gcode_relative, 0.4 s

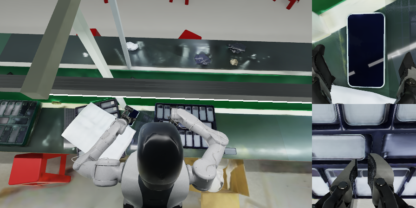R 378 -155 79, 0 0 -100, -1 -100 0, 14. L 432 229 74, 61 -21 -76, -41 -91 -8, 100. Camera 54 9 1323, 37 0 -93, 3 -100 1

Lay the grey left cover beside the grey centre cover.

T1 G91 G1 X0.8 Y-0.1 Z-9.5 A0.0 B0.2 C-1.0 S14.0
T2 G91 G1 X0.0 Y0.0 Z0.0 A0.0 B0.0 C0.0 S99.9
